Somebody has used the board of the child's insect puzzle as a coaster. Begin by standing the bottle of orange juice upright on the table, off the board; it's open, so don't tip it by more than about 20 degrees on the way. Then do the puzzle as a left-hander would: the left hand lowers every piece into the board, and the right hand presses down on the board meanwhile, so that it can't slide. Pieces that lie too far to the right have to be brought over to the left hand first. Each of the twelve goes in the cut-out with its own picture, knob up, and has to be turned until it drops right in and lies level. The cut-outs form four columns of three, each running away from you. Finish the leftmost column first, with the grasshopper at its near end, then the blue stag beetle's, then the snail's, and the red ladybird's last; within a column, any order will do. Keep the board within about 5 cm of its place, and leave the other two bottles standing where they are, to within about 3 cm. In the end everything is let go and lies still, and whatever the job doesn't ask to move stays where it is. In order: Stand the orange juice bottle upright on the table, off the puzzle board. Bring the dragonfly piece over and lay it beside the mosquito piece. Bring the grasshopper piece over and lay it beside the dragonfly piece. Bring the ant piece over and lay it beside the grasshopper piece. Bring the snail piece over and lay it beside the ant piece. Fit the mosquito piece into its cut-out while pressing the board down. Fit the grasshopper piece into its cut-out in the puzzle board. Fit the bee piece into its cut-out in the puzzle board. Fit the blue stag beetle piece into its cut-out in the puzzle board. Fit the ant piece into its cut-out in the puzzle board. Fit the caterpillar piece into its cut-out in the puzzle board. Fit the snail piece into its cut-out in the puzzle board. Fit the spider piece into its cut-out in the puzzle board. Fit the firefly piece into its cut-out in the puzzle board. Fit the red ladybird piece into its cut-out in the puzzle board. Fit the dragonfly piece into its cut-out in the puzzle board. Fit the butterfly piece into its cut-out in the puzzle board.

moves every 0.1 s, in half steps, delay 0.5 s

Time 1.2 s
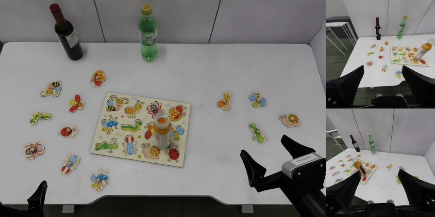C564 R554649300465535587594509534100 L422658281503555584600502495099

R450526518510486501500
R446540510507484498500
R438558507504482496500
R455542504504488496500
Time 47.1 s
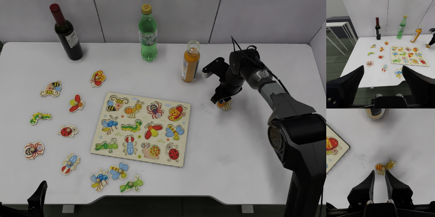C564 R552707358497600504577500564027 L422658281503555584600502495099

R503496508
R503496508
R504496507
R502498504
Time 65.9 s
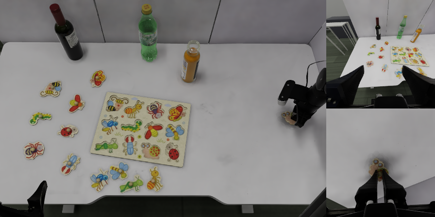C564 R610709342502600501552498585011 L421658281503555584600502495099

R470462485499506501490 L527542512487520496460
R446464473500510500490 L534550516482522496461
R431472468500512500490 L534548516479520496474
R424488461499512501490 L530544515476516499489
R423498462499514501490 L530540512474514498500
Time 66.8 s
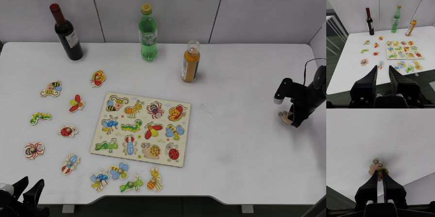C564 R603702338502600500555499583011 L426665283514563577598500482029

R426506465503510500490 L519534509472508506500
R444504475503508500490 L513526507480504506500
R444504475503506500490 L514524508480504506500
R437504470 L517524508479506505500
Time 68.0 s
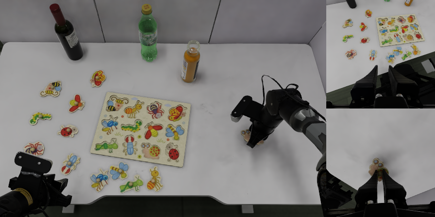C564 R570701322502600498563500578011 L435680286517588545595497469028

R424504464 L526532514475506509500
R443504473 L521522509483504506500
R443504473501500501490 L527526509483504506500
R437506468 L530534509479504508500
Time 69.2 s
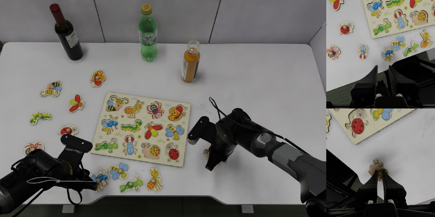C564 R540701307502600500559499580011 L444695290504599510593500464028

R424518464 L514534502494498503500
R443516470 L513524501
R457528478 L508512500
R466538484 L506504500
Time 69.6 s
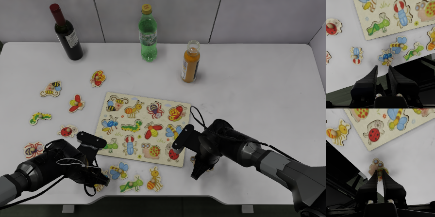C564 R530701302502600501558498581011 L449703292499600501593501463028

R467542488 L503502500
R469538489
R474534489
R481524493
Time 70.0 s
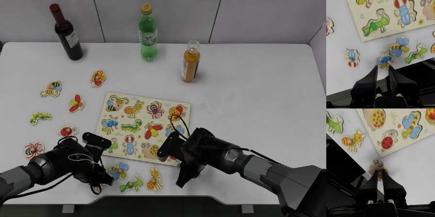C564 R520703297502600500558499582011 L450707292498600499593502463028

R487522496
R493524499
R494528497
R497528497
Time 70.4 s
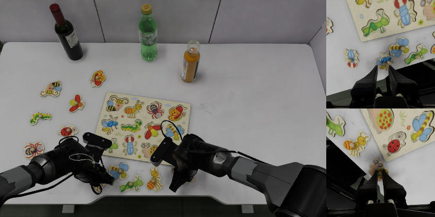C564 R516708295503600500558499581011 L451708292498600499593502463028

R498530496
R500526494
R500522494
R500516494
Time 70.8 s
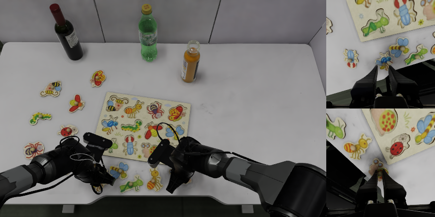C564 R515710295502600500558499581011 L451708292498600498593502463028

R500514494
R503512494
R503512494
R501510496
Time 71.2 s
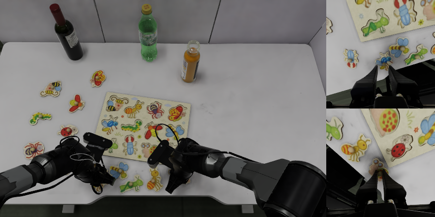C564 R514713295502600500558499581011 L451708292498600498593502463028

R500506497
hold
hold
hold
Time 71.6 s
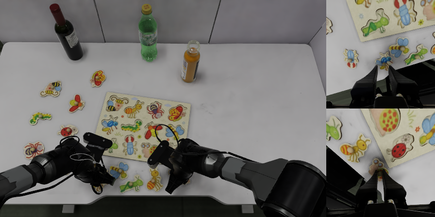C564 R514713295502600500559499581011 L451708292498600498593502463028

R500500500500500500517 L503516497
R500500500500500500517 L508532494
R500490500500500500513 L506540494
R500482500 L498540493
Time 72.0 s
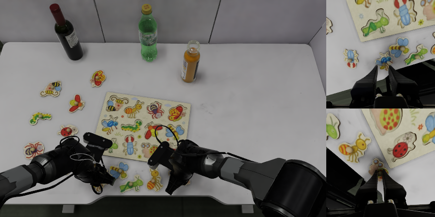C564 R515714294502600500559499581011 L451708292498600498593502463028

R500470500 L496530493
R499458501 L494522494
R499446510510496504500 L494512494
R499440518519492507500 L493508493
R499452533529488511500 L493506493
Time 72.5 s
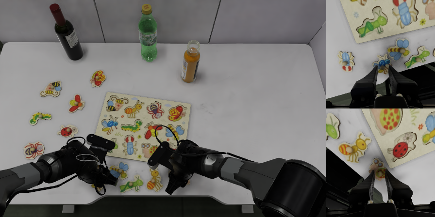C564 R515714294502600500559499581027 L452712292498600499593501464028

R507468542537484510500 L493506493
R507482551541482515473 L493504493499502501492
R503484555544480517473 L493504493499502501492
R500484561543480522487 L491504492497502503475
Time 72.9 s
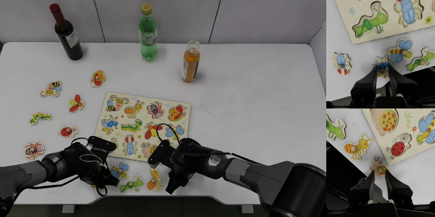C564 R514709294500600502559498581027 L453715293499600499593501464028

R497484564540480524500 L491504492497500503478
R499486571538482530500 L491488492496500502490
R500486575533482535500 L491472492496502502490
R499486576526482539500 L494446503497500503490
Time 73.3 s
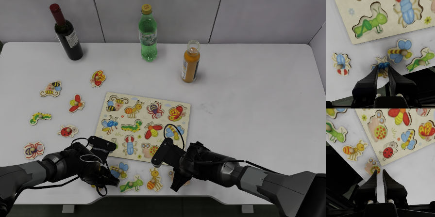C564 R516705300494598519553487584007 L453715293499600499593501464023

R498484572522482540500 L500422517
R496486554515486531500 L505432521
R497492544509488525500 L507450545499498499490
R500494541506488525500 L507468565497498500490
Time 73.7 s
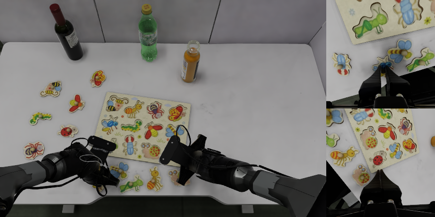C564 R516705309479591537547476585000 L453714292499600499593501464011

R501496542504488528500 L511474582494498500490
R501494542502488530500 L511482585493500502490
R498494542501486528500 L509488586493502502490
R497490547499486530500 L511490587493504502490
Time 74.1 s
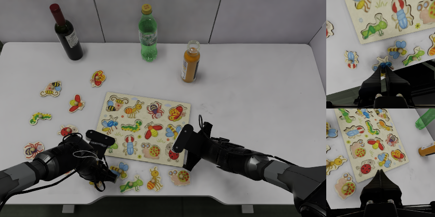C564 R517704320459580544547477585000 L452706294497600498593502464011

R497488533502488521500 L507492559494502500490
R498490531500488520500 L509492558493504502490
R499494533499486521500 L507494565492506500490
R500494538498484526500 L511494582492506500490
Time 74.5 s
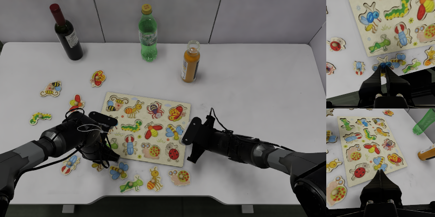C564 R517705326446573542546484587000 L454703307496600496593502464011

R501494528500488520500 L506492558494504500490
R499500530499484521500 L507504554494504500490
R501504534501482523500 L506514552493506499490
R502506532501482523500 L506516552496506499490
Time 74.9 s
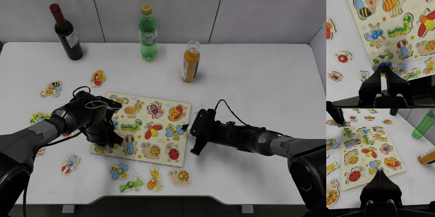C564 R517705331435566537543491590000 L455704319494600493593502462011

R503516520502486516500 L499514535
R500522511503492508500 L498510520
R502526507504494504500 L496508513
R502516507504496501500 L499502513
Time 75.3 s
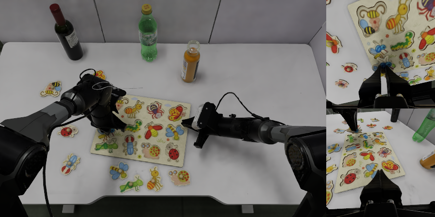C564 R517706336425558531537498593000 L456705329493599489591502460011

R503508511507500501500 L500502514
R502506513507500501500 L500504517
R502502513507500501500 L500502514
R502504510 L500496514
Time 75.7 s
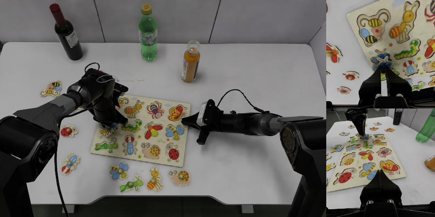C564 R517710338419552525531503595000 L456710334492599487591501458011

R503508508 L502492513
R504508510 L503492511
R506514508 L503490511
R509520505 L503490511
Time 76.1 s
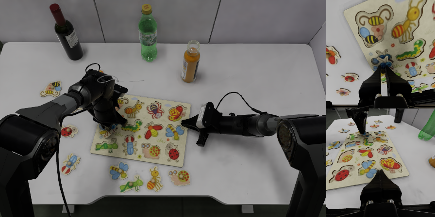C564 R517713338418552525530503595000 L455712334492599486591501458011

R510522504 L502492510
R510520504 L502492507
R510520504500502494500 L502494504
R513520504498502493500
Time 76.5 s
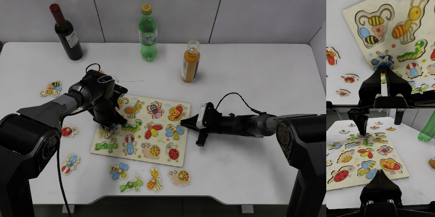C564 R516713338417550525530502595000 L455712334492599486591501458011

R511520503498502493500
R511520503498502493500
R511520503498502493500
R510518504500502494500
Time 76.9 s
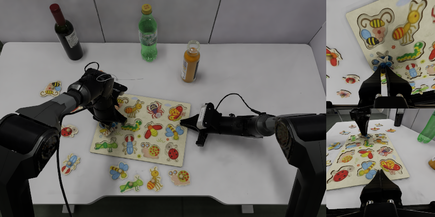C564 R516713339416548525530501595000 L455712336493599487591501458011

R509516503498502493500
R509516503498502493500
R509516503497502494500
R509516503497502494500
R510516501497502494500
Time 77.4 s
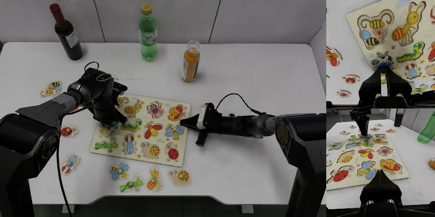C564 R516713339416548525530501596000 L456711336493599487591501458011

R510516501497502494500
R508516500497502494500
R508516500497502494500
R510516501497502494500
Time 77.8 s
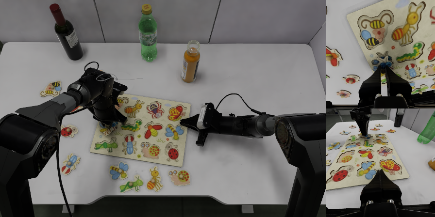C564 R516713339416548525529501596000 L456711336493599487591501458011

R510516501497502494500 L500506503497504500490
R508516500497502494500 L502510507497506500490
R508516500497502494500 L503510508499506501490
R508516500497502494500 L500516503
R508516500497502494500 L499516499
R508516500497502494500 L497516497
R508516500497502494500 L499514499
R508516500497502494500 L497512500
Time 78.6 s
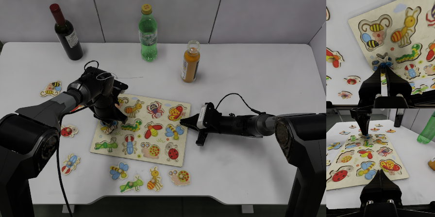C564 R516713339416547526529501596000 L456711337494599489590500456011

R508516500497502494500 L499512501
R508516500497502494500 L497512500
R508516500497502494500 L497512500
R508516500497502494500 L497512500
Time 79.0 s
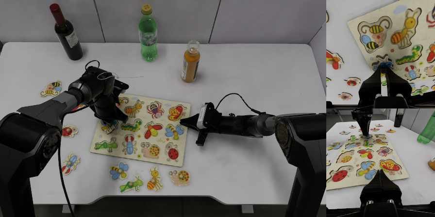C564 R516713339416547526529501596000 L456712338494599488590500456011

R508516500497502494500 L499512501
R508516500497502494500 L499510501
R508516500497502494500 L499512501500500500490
R508516500497502494500 L497512500504500498490
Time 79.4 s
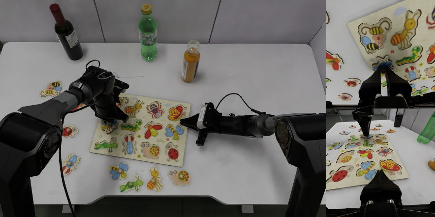C564 R516713339416547526529501596000 L457712338494599489590500456011

R508516500497502494500 L496514499508502497490
R508516500497502494500 L497516497513502495490
R508516500497502494500 L498516496513500495490
R510516498497502494500 L497516494513500495490
